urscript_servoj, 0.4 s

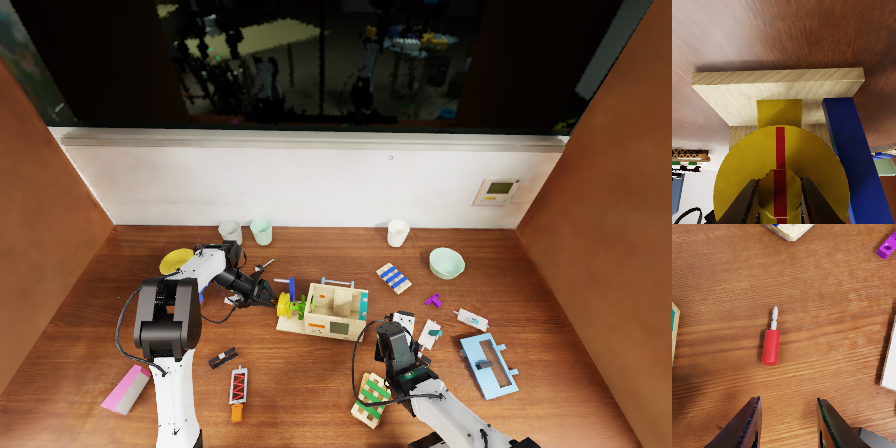R joints 19 64 19 -2 25 21, 285 -223 79, 72 -18 -67, -22 -97 3, 24. L joints -1 127 95 -65 45 -78, 392 126 76, -10 -72 -69, 99 -15 1, 18. Camera -57 -32 886, 69 -3 -73, -1 -100 3
servoj([0.3380, 1.1172, 0.3355, -0.0328, 0.4329, 0.3676]) # right
rq_move(190) # right
servoj([-0.0214, 2.2156, 1.6559, -1.1299, 0.7920, -1.3647]) # left
rq_move(206) # left

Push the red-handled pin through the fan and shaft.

servoj([0.4434, 1.4665, 0.1961, 0.4590, 0.6008, 0.4740]) # right
rq_move(188) # right
rq_move(245) # left
